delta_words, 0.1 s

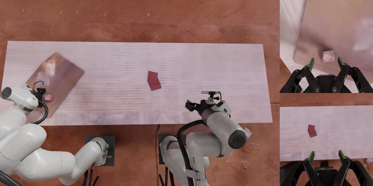R 365 751 52, 1 89 46, 100 -2 2, 91. L -719 1093 92, 0 100 -1, 9 1 100, 91. Camera 1132, 5 99 13, 100 -5 0

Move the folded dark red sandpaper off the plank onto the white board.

L left 1 up 3 away 5 tipaway 1 ccw 1
